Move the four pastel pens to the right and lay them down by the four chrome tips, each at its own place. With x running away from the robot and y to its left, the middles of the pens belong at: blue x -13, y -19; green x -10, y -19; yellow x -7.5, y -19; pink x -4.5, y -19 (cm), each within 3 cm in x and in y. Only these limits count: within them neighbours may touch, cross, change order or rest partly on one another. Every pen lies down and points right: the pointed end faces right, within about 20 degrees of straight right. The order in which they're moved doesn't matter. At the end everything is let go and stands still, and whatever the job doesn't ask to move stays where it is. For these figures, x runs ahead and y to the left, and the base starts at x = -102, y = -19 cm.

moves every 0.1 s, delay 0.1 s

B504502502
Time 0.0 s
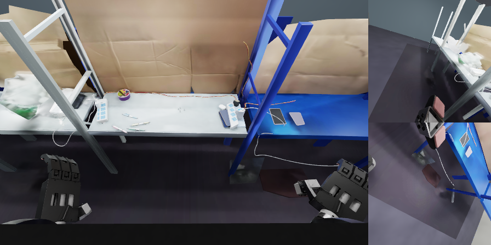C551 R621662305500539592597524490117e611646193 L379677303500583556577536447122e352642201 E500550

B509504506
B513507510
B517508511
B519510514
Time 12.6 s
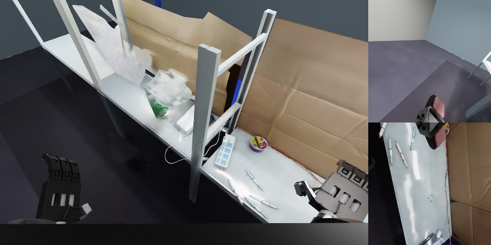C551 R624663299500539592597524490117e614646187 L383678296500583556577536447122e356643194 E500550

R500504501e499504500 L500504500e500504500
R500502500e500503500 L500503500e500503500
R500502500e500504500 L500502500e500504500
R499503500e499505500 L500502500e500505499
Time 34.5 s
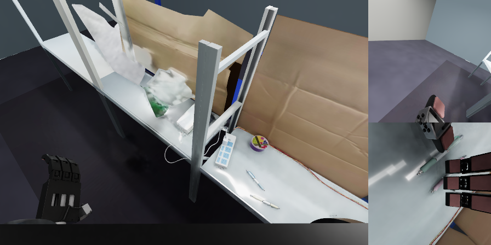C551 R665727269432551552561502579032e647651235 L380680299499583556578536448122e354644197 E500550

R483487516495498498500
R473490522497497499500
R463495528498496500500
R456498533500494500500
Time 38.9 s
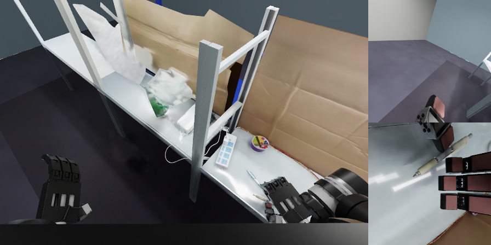C551 R603725313422555529538505592017e605643285 L380680299499583556578536448122e354644197 E500550

R526498485499503499500
R536497480500504500500
R547498474500505500500
R553498469501506500500
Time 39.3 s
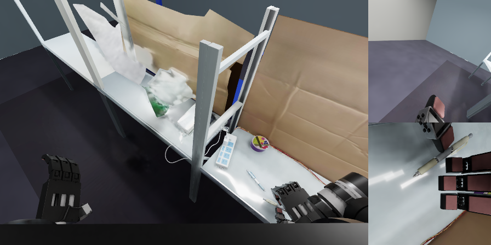C551 R615723306423555533543506590017e612645282 L380680299499583556578536448122e354644197 E500550

R558499466500506499500
R560501465500506499500
R561501465500507499500
R559500465500507500500
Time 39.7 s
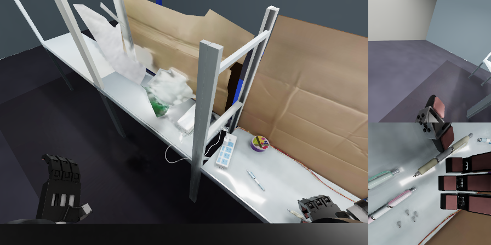C551 R640723292427555540551505586017e631649270 L380680299499583556578536448122e354644197 E500550

R554501468500506500500
R550502470500505499500
R539504476502504500500
R531506481503503500500
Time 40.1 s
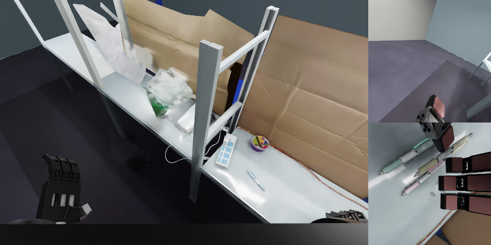C551 R662723280430554547558504581017e646650255 L380680299499583556578536448122e354644197 E500550

R517507488504502501500
R506508494505501501500
R501508497504500501500
R500508496503500501500
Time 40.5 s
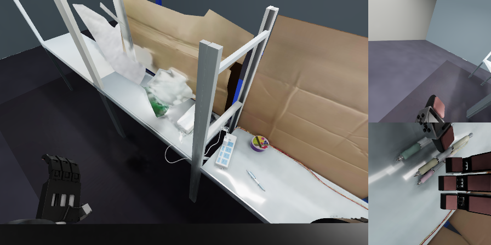C551 R669727276431550552560500580017e650650237 L380680299499583556578536448122e354644197 E500550

R500506499503500501500
R499504498
R499502499
R500500500e501499492
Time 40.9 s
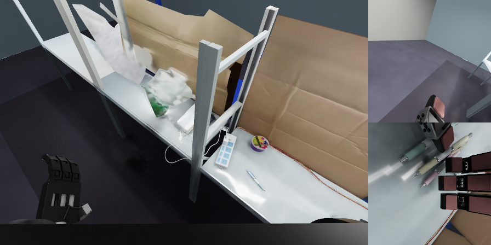C551 R669729276431548554560498580017e650650228 L380680299499583556578536448122e354644197 E500550

Re501499493
Re500500492
Re500500492
Re500500492
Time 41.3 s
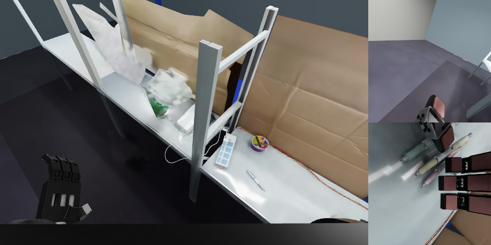C551 R669729275431548554560498580017e651650228 L380680299499583556578536448122e354644197 E500550

Re500500492
Re500500492
Re500500492
R500501500502499500516e504496474
R501501499503499500516e506492457
R498497496499499500500
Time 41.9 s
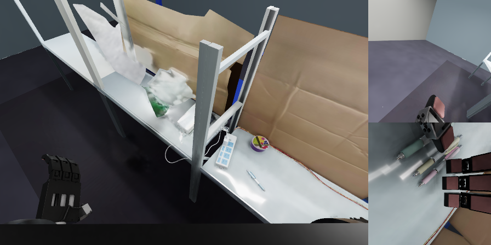C551 R669729276430547554560496580034e651649227 L380680299499583556578536448122e354644197 E500550

R500494498496500500500
R500491508495502499500e491507563
R497489509495501498500e488504556
R487491516496502498500
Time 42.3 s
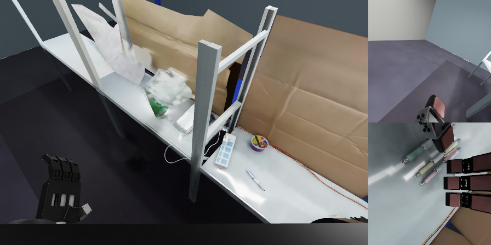C551 R668726276431551551560501580033e651649241 L380680299499583556578536448122e354644197 E500550

R481492521497503499500
R473496528498504500500
R466499534499505500500
R460499538500505500500
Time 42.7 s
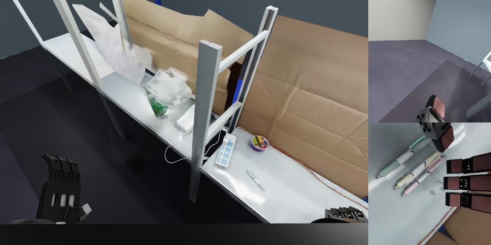C551 R657723287435555553565503576032e642648263 L380680299499583556578536448122e354644197 E500550

R456499541501506501500
R453500545501506501500
R451500546500506500500
R449499547500506501500
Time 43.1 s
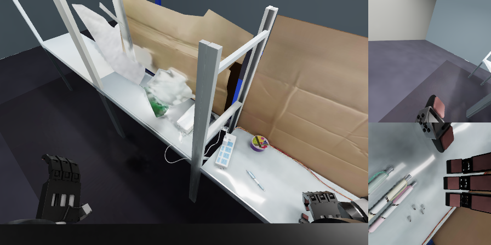C551 R639723303440555558571503570032e628645278 L380680299499583556578536448122e354644197 E500550

R449500546500506501500
R451501544501506501500
R452501543501506501500
R456502539500506501500
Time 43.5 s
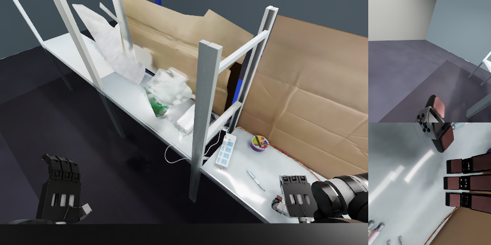C551 R616724324448555565579503561033e609638291 L380680299499583556578536448122e354644197 E500550

R459502536500505501500
R465502530501504501500
R471502526501503501500
R480502517
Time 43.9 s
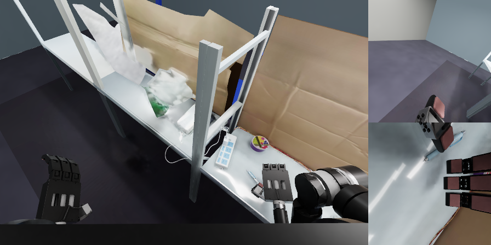C551 R602725336451555568583503556033e598633294 L380680299499583556578536448122e354644197 E500550

R487500511500501501500
R494500505
hold
hold
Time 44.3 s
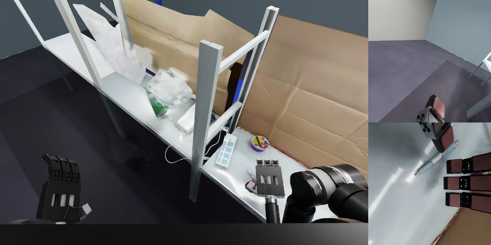C551 R598725340452554569583504555033e595632294 L380680299499583556578536448122e354644197 E500550

hold
R502505501500501500500
R504510502500502500500
R502512501
R501513500
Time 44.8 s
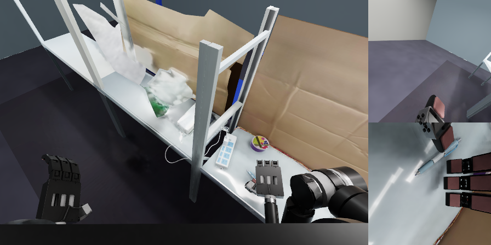C551 R598728341453554570584504554033e595634292 L380680299499583556578536448122e354644197 E500550

R501511500
R500508500
R500506499
R500506499
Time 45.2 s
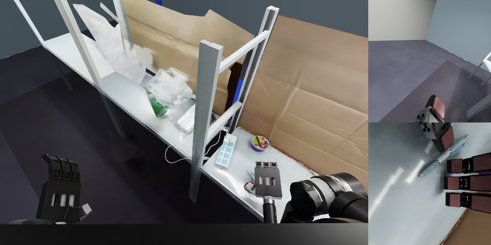C551 R599732341453554570584504554033e595637289 L380680299499583556578536448122e354644197 E500550

R500504500500501500484
R500501500500501500484
hold
hold
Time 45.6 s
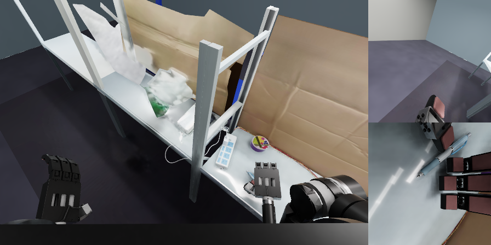C551 R599733341454554570585504553017e594637288 L380680299499583556578536448122e354644197 E500550

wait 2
R500498500
R500496500
R500491500
R500486500
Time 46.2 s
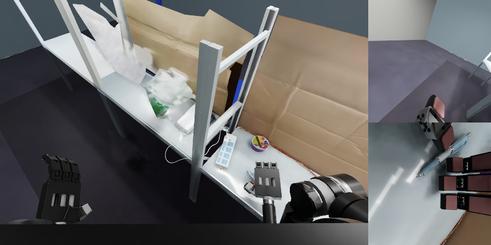C551 R599732341454554570585504553017e594636289 L380680299499583556578536448122e354644197 E500550

R500485501
R500485501
R500492500
R501498500
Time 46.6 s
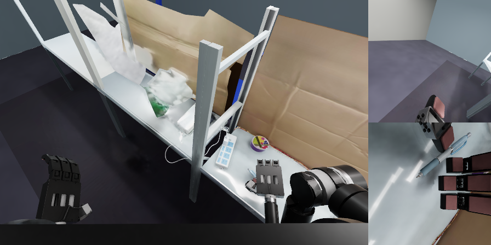C551 R599726341454554570585504553017e595632294 L380680299499583556578536448122e354644197 E500550

hold
hold
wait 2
R503500496500499500500
R506498492
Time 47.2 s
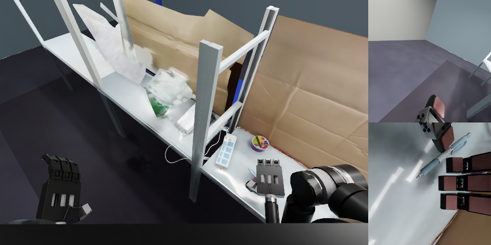C551 R599725340453554570584504554017e596632295 L380680299499583556578536448122e354644197 E500550

R513497484500498499500
R518497478500496499500
R524498470500495500500
R528498465500495500500
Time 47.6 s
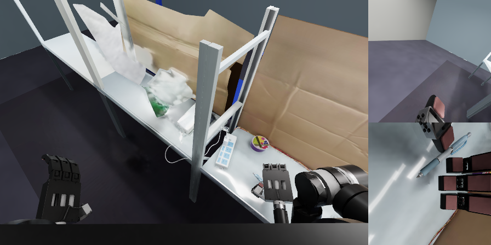C551 R606723331449553568581503558017e601635293 L380680299499583556578536448122e354644197 E500550

R533500460499495499500
R536501456499494499500
R539502452499494499500
R540502450500494499500
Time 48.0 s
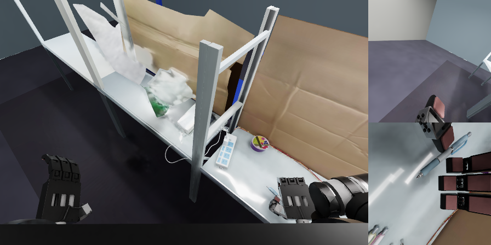C551 R619723315444554563576504565017e612640287 L380680299499583556578536448122e354644197 E500550

R540502449500493499500
R540502449499493499500
R540501450499493499500
R539501451500493499500
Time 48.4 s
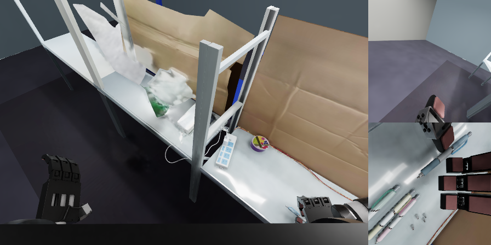C551 R636723294438554557569503573017e627648273 L380680299499583556578536448122e354644197 E500550

R536501454500494499500
R534501457499494500500
R530502462500495500500
R526502466501496499500
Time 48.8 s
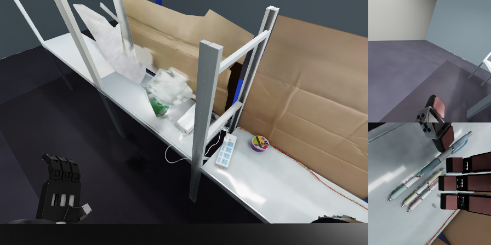C551 R651723275432554550561503579017e641651255 L380680299499583556578536448122e354644197 E500550

R520504473501497498500
R515507479502497498500
R507508487504498499500
R502508494504499499500
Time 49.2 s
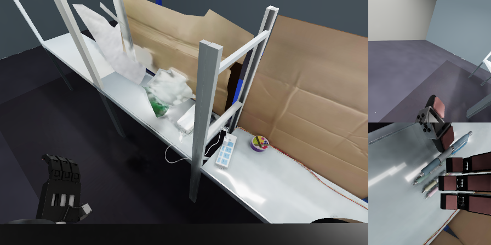C551 R659725265431554549558499582017e646652238 L380680299499583556578536448122e354644197 E500550

R500509496503500498500
R499508498504500498500
R498505498
R498504498501500500500
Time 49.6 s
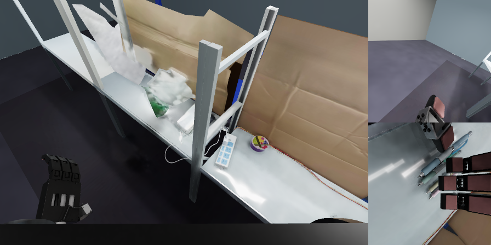C551 R660728264433553552558493581017e646652226 L380680299499583556578536448122e354644197 E500550

R500502500
Re502499493
Re502499495
Re500499494
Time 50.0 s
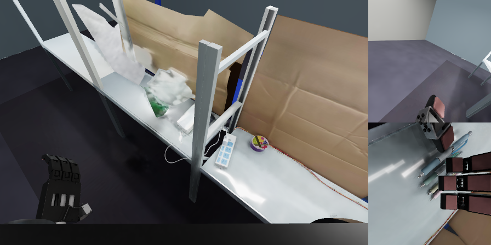C551 R659729264433552553558492581017e646651223 L380680299499583556578536448122e354644197 E500550

Re500500494
Re500500494
Re500500494
Re500500494
R500501499500500500516e501499494
R500501499500500500516e501499493
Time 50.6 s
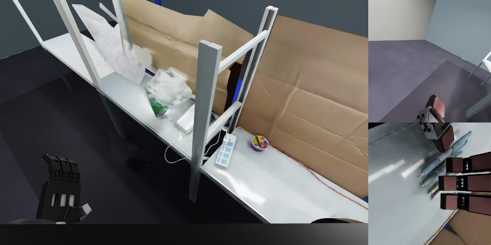C551 R659729264433552553558492581029e646651223 L380680299499583556578536448122e354644197 E500550

R500495500501499500500
R500489501
R498483498502500501500
R496478496503501502500
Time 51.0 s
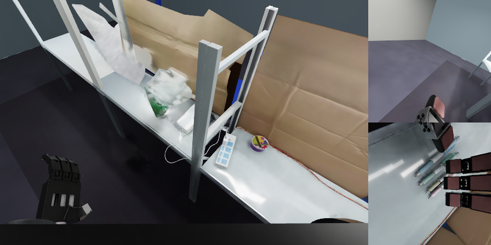C551 R659726263432551553557491582033e647651226 L380680299499583556578536448122e354644197 E500550

R489480488502501502500
R482482482502500502500
R477486477502500503500
R474488473503500503500e439519473
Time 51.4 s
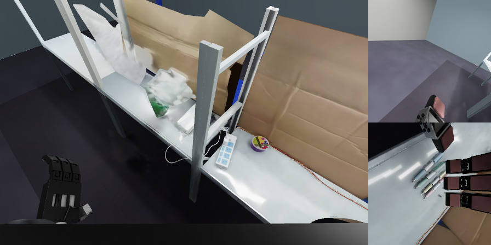C551 R653718257430547555557490581033e644652229 L380680299499583556578536448122e354644197 E500550

R475491472502500502500e432522470 Le499505499
R467487472504498501500e441514467 L500502500
R472490478503498501500e464502473
R483498485
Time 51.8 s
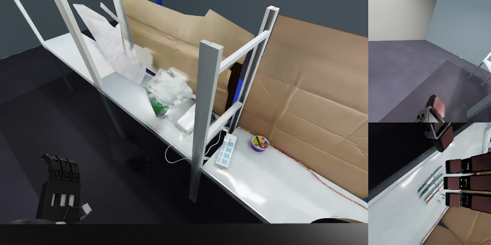C551 R643713247429542557558489581033e627656218 L380679300499583556578536448122e354644197 E500550

R494499493
hold
hold
hold
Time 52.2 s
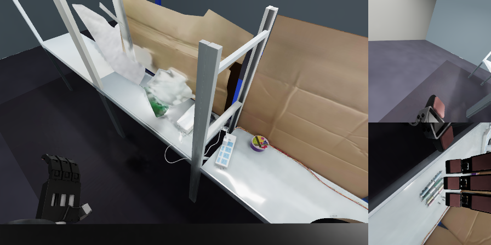C551 R640712244429542557558489581033e624656215 L380679299499583556578536448122e354644197 E500550

hold
hold
hold
hold
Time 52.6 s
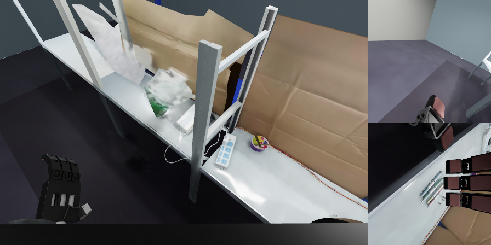C551 R640712244429542557558489581033e624656215 L380679299499583556578536448122e354644197 E500550

hold
hold
hold
hold
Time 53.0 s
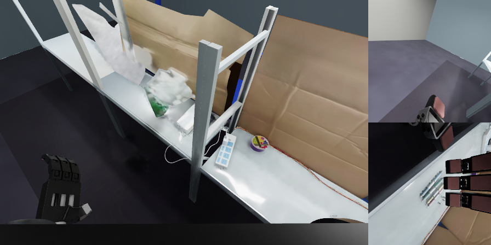C551 R640712244429542557558489581033e624656215 L380679299499583556578536448122e354644197 E500550

hold
hold
hold
hold
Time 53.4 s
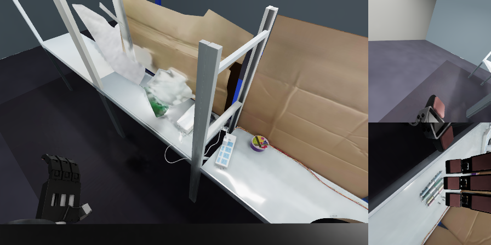C551 R640712244429542557558489581033e624656215 L380679299499583556578536448122e354644197 E500550

done
